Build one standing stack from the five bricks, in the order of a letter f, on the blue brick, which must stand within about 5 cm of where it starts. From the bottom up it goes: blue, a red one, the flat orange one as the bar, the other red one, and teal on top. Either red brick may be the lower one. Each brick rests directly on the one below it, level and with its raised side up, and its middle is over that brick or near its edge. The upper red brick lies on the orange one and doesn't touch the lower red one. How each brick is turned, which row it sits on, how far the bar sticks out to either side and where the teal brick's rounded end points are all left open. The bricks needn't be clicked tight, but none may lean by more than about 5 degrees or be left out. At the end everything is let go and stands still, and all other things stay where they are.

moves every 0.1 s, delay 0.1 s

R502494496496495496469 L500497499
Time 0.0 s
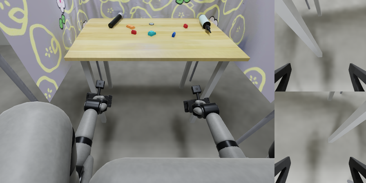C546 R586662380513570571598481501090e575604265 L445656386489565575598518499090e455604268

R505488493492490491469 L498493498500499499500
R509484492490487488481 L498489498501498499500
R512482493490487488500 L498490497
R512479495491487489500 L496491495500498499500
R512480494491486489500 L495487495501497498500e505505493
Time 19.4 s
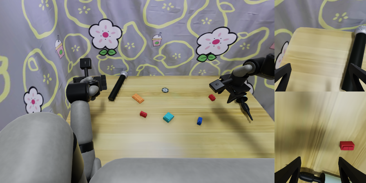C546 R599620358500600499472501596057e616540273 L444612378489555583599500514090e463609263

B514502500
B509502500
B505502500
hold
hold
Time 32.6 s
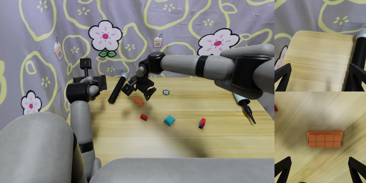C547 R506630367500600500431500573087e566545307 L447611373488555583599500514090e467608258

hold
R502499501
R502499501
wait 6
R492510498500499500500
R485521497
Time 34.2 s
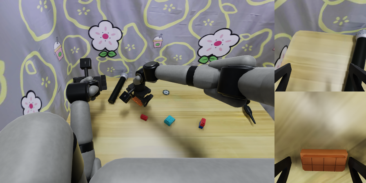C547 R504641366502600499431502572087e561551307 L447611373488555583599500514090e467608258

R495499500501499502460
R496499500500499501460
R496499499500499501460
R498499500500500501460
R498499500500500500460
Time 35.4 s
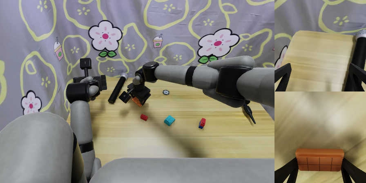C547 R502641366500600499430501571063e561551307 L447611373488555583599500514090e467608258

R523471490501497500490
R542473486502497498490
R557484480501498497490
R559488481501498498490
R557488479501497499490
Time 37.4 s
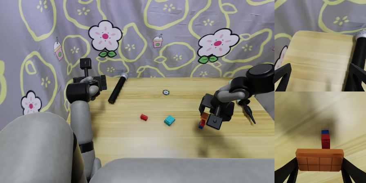C547 R578624330505600503413503550063e611517270 L447611373488555583599500514090e467608258

R499502502
hold
hold
hold
R499501500499498501490
R498503500499497502490
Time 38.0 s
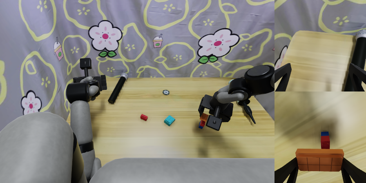C547 R578625330504600503413502548063e611518271 L447611373488555583599500514090e467608258

R499505500
R500507500499498501490
R500507501
R500506502499499501490
R499503501
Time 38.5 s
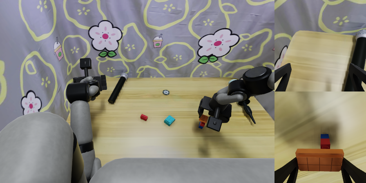C547 R577628330502600501411501545063e611520272 L447611373488555583599500514090e467608258

hold
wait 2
R500501500
R501502500499499500490
R501503500
R501503501
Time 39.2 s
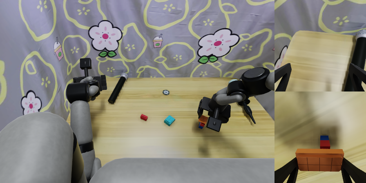C547 R578629331501600500410501545063e611521274 L447611373488555583599500514090e467608258

R500502500
R500501500500499501490
R500501501
R501502501
R500503500
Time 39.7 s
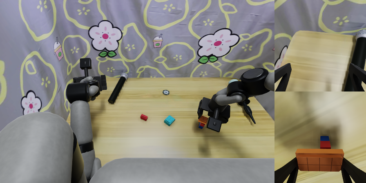C547 R578630331500600500410500544063e611522274 L447611373488555583599500514090e467608258

R500504499
R500503499
hold
hold
hold
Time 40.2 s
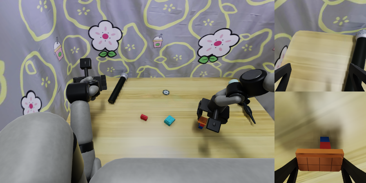C547 R577631331500600500410500543063e610523275 L447611373488555583599500514090e467608258

R501500500499501500525
R501500500499500500525
R501500499500501500522
R499499499500500500505
hold
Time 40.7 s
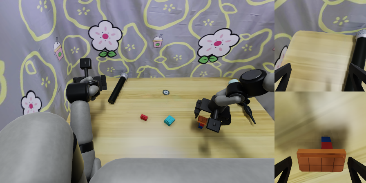C547 R578632331500600500410500543085e610523275 L447611373488555583599500514090e467608258

hold
hold
R500486500
R500473501
R486468503500501500472
R474468507501501500472
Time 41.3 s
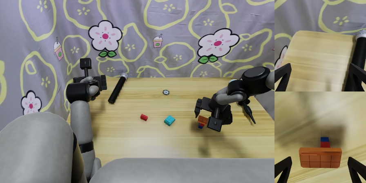C547 R577627330500600498410501544080e610521274 L447611373488555583599500514090e467608258

R456483508500501501485
R449496511
R444503510
R443504507500500500500
R444505506
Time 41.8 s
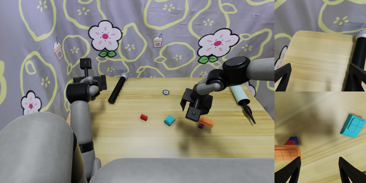C547 R556621335501600500411500545058e606521280 L447611373488555583599500514090e467608258

R443505506499501501500
R443505507
R445506506499501500500
R446507507
R445506506500501501500
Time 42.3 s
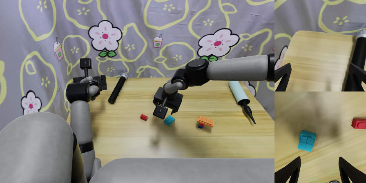C547 R529624339501600500412501547058e595530293 L447611373488555583599500514090e467608258

R455510504
R466514502
R483510502
R494503502
R500499503
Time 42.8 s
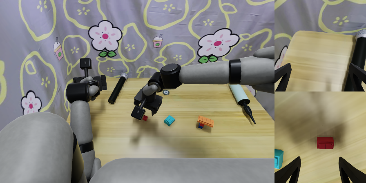C547 R512629340499600499412500547058e584538301 L447611373488555583599500514090e467608258

R502500503
R502500503
hold
hold
hold
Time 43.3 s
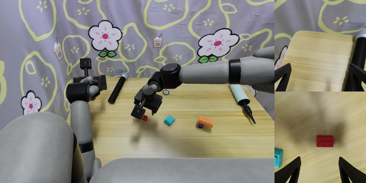C547 R512629341500600500412500547058e584538301 L447611373488555583599500514090e467608258

hold
R494510497
R487520494
R487526493
R492527493
R498518498
R498509497
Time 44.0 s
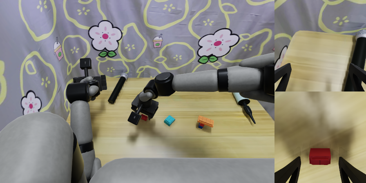C547 R510638340501600500413501549058e580544302 L447611373488555583599500514090e467608258

R496502497499499501460
R496500497500499501460
R498500498500499500460
R498500498500499500471
R498500498500499501471
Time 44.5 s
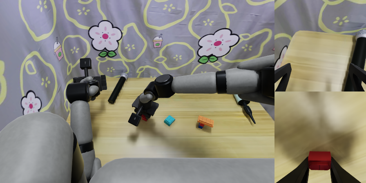C547 R510640340501600500413501549031e580545302 L447611373488555583599500514090e467608258

R499500498500499500471
hold
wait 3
R502487499499504500490
R503474499499508500490
R513470498500514501490
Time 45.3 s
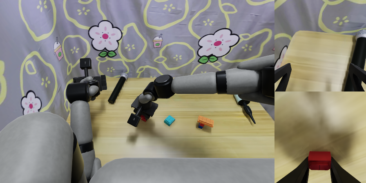C547 R509638338500600499413501550031e581545302 L447611373488555583599500514090e467608258

R525470503501519500490
R535478500500521500490
R537483499500521500490
R537487498500521500490
R537488498501521500490
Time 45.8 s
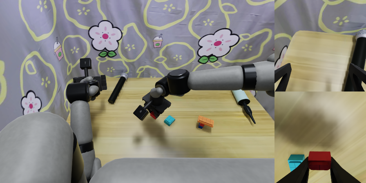C547 R522628336501600498433502574031e592537297 L447611373488555583599500514090e467608258

R537489497501521501490
R537489497500521501490
R538489497500521500490
R537488498500521500490
R536489497500520501490
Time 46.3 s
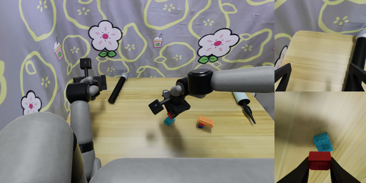C547 R540624333500600498462502593031e602532288 L447611373488555583599500514090e467608258

R537489498501521501490
R537490496501521500490
R536491494500521500490
R536491494499521501490
R538490496500521501490
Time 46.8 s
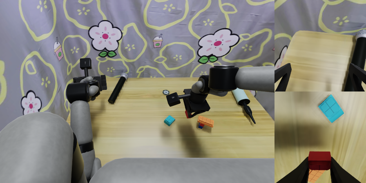C547 R557619332500600499496501600031e610527278 L447611373488555583599500514090e467608258

R538491495500521500490
R538492494499521500490
R532499495500518500490
R529506496500516500490
R514511496499511500490
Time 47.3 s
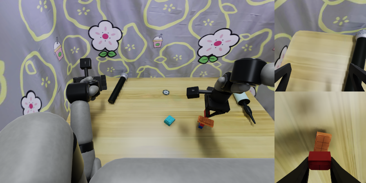C547 R574617330499600500529500596031e615525270 L447611373488555583599500514090e467608258

R505511499499507500490
R499507501500503500490
R497505502
R499501502
hold
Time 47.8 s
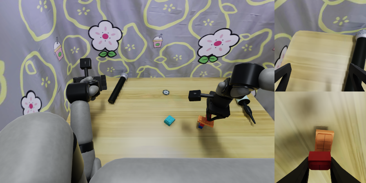C547 R576621329500600499536501593031e616527270 L447611373488555583599500514090e467608258

R500498502
R501498502
R501498502
hold
hold
hold
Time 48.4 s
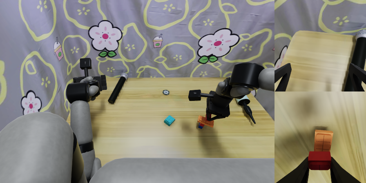C547 R576621329499600500536501593031e616528270 L447611373488555583599500514090e467608258

R501501502500502500490
R501503504500504500490
R499506503500503500490
R497507501
R497507500499501500490
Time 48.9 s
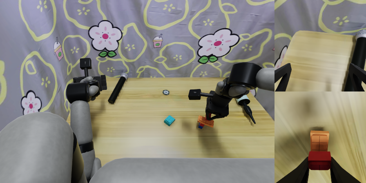C547 R577623331500600500540500592031e615529271 L447611373488555583599500514090e467608258

R498506500500502500490
R498503500
R498501499
hold
R498499500
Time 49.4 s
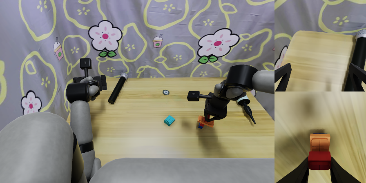C547 R577625331500600500542500591031e615531272 L447611373488555583599500514090e467608258

R498499500
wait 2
R498500500
R498501500500501500490
R498502500
R499502500
R499502500
R501502501
R501502500500501500490
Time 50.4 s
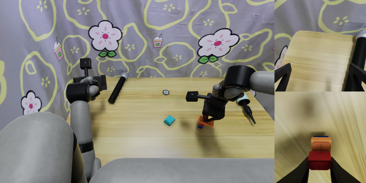C547 R575626331500600500542500591031e615533273 L447611373488555583599500514090e467608258

R501501500
R500502500
hold
R501503500
R501505500
